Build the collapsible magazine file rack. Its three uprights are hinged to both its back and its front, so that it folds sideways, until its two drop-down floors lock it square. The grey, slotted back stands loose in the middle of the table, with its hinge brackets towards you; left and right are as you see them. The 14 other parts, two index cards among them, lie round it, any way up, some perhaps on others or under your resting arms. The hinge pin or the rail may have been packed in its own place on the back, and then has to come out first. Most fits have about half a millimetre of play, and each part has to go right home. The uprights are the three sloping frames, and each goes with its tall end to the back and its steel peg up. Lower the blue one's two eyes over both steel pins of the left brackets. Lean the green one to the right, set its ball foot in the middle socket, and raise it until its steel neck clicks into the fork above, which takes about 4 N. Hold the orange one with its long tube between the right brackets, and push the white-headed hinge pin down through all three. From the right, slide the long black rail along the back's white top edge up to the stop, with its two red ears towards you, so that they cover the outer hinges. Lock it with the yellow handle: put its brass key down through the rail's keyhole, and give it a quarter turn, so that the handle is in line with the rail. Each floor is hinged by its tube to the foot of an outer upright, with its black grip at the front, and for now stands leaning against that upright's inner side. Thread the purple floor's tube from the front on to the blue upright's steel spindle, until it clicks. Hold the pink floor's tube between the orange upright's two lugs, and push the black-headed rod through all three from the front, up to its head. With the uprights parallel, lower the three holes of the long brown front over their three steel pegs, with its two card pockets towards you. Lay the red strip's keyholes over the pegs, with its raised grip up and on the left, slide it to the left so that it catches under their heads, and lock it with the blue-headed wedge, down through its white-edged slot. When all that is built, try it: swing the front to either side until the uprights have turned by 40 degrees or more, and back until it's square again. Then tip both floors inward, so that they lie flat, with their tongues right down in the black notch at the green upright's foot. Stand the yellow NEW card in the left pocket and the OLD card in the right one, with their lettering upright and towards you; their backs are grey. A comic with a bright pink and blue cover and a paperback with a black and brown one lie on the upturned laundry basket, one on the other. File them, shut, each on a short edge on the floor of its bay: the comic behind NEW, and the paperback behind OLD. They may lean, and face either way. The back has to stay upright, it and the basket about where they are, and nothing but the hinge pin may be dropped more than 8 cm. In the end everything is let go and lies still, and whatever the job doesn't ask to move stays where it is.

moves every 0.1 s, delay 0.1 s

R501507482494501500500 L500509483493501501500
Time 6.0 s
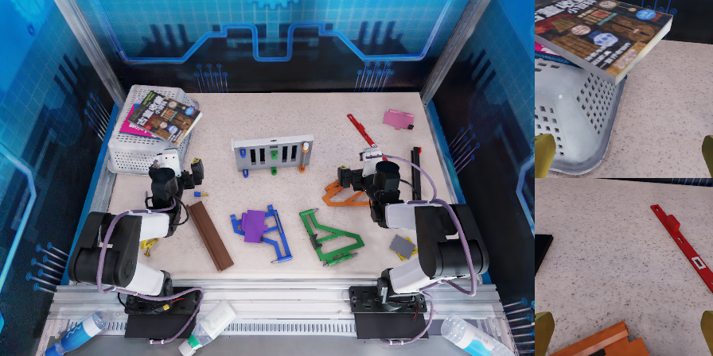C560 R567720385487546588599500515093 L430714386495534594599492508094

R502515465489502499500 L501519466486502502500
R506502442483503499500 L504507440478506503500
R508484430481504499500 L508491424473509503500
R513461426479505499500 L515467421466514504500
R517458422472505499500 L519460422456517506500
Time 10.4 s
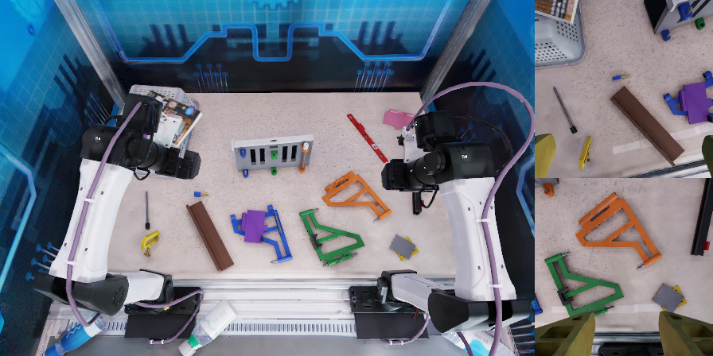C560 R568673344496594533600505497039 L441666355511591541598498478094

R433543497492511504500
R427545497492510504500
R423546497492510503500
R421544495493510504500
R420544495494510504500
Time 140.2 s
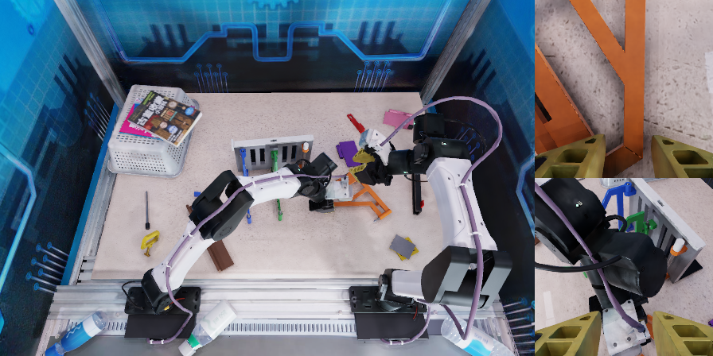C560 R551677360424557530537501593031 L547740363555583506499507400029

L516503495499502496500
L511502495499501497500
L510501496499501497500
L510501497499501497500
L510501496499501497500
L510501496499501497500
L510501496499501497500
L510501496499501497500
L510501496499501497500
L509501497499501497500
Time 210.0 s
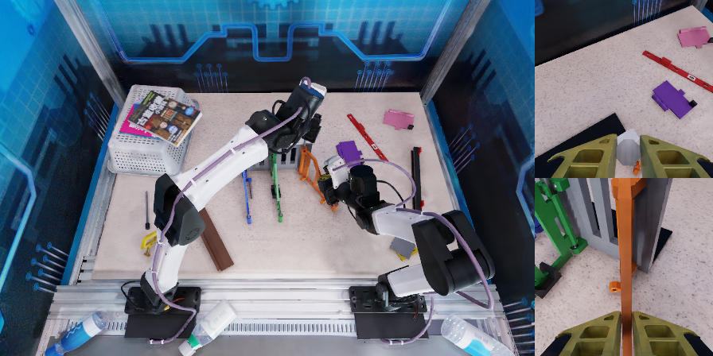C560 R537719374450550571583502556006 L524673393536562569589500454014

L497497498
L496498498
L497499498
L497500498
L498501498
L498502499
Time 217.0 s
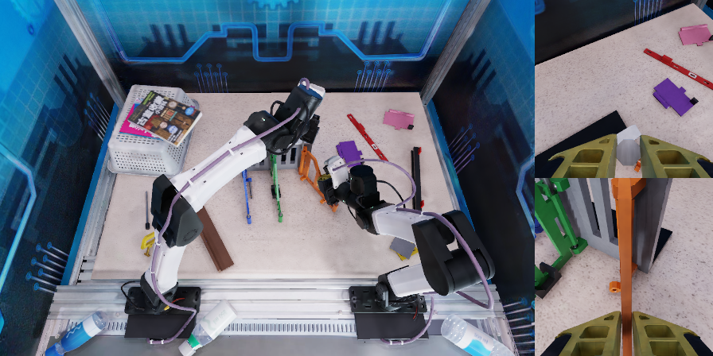C560 R537719374450550571583502556006 L523673393536563569589500454014

L504495500
L504495500
L504495500
L504495500
L504495500
L504495499
L503496500
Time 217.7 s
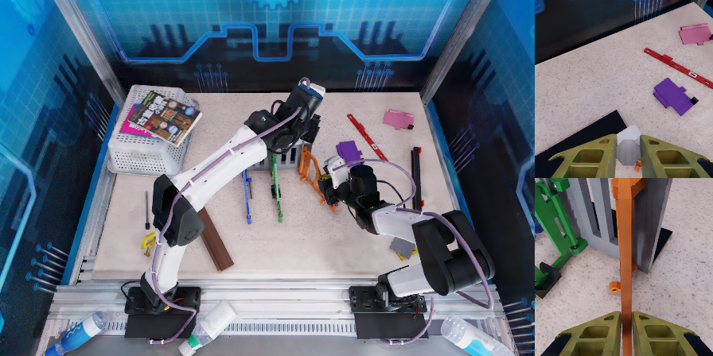C560 R537719374450550571583502556006 L523673393535564569589500454014

L502495501
L501495501
L502496501
L503496501
L503496501
L503496501
L503497501
L503497501
L503497501
L504498501
L504498501
L504498501
L504498500
L504498500
L504498500
L504498500
L504498500
L504498501
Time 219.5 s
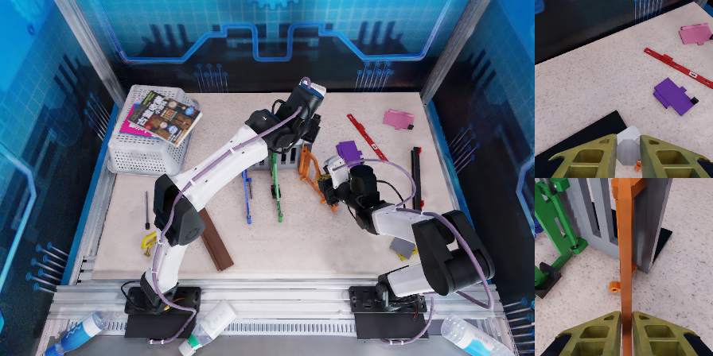C560 R537719374450550571583502556006 L524673393535563569589501454014

L503498501
L503498501
L502498501
L502498501
L502498501
L502498501
L502498501
L502498501
L502498500
L502498500
L502498500
L502498500
L502498500
L501498500
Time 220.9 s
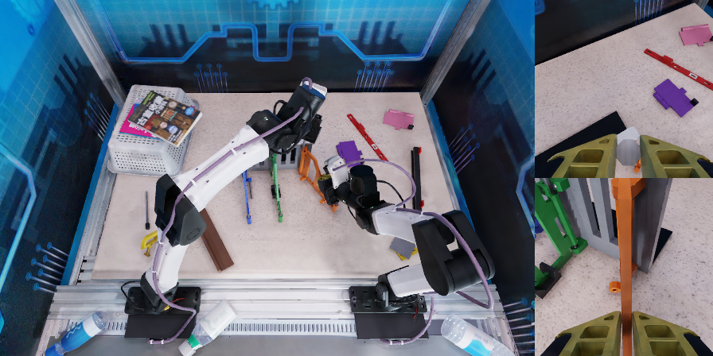C560 R537719374450550571582502556006 L525673393535563569589501455014

L501498501
L500498501
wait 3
L500498500
L501499500
hold
hold
L501500499
hold
L501500499
L501501499
L500501499
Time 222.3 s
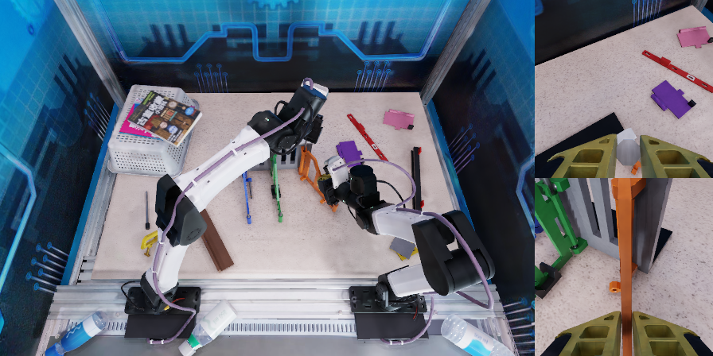C560 R537719374450550571582502556006 L526673392536562569589500454014

L500501499
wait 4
L499502499
L499502499
hold
hold
hold
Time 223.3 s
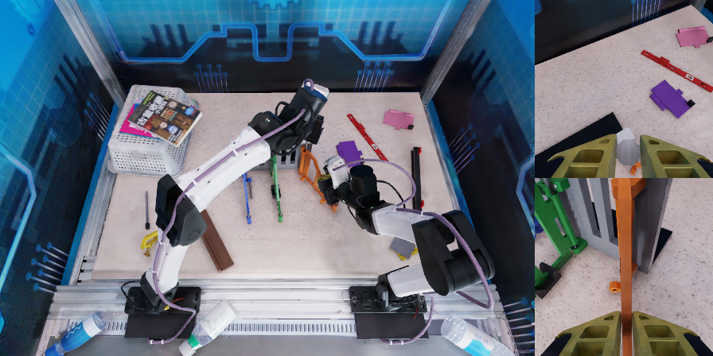C560 R537719374450550571582502556006 L526673392536562570589500454014

L499501499
L498503499
L498504499
L500500500
hold
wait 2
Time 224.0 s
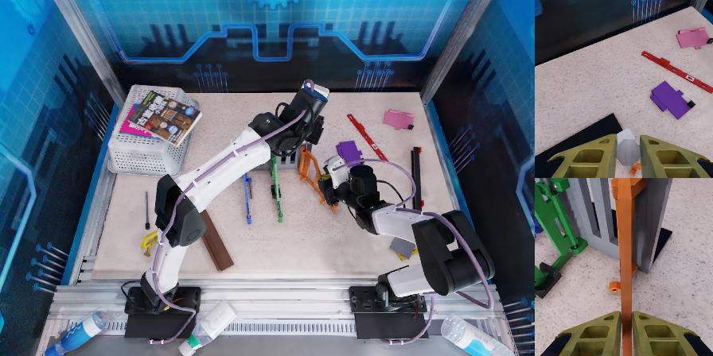C560 R537719374450550571582502556006 L526673392535562570589500455014

L499500499
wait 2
L498500499
L498500498
L497500498
L497500498
L496500497
L496500497
L496500497
L496500497
L496500497
L496500497
L496500497
L496500497
L496499497
L497494498
L497493497
L497493497
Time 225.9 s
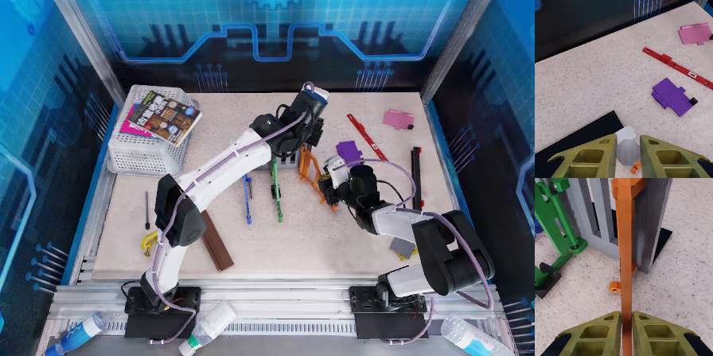C560 R537719374450550571582502556006 L526675392535563569589501455014

L497493497
L497492497
L497492497
L497492497
L497492497
L497492497
L497492497
L497492497
L497492497
L497492498
L497492498
L497493498
L498495498
L498496498
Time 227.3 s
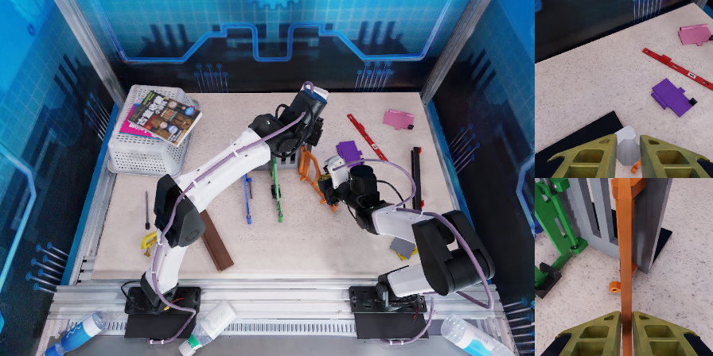C560 R537719374450550571582502556006 L525674392535563570589500455014

L499496497
L499496498
L499498499
hold
hold
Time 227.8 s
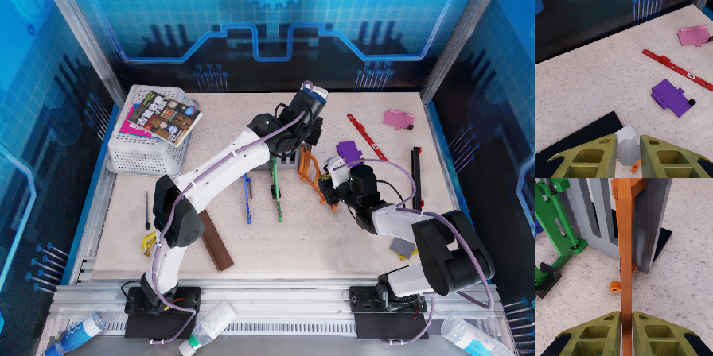C560 R537719374450550571582502556006 L525674392535562570589500455014

L500501499
L500503499
L500505499
L500507499
L500508500
L501510500
L501512500
